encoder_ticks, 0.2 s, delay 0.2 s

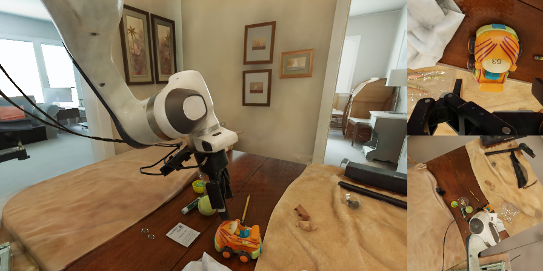R joints -24 9 8 -138 -39 156 73, 521 -158 123, 16 -28 -95, 81 59 -4, 88. Camera 186 -444 440, 64 72 -27, 75 -66 0
1773,2153,2144,480,1599,3826,2883,88

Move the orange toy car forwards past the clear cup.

1783,2204,2122,518,1545,3842,2976,88
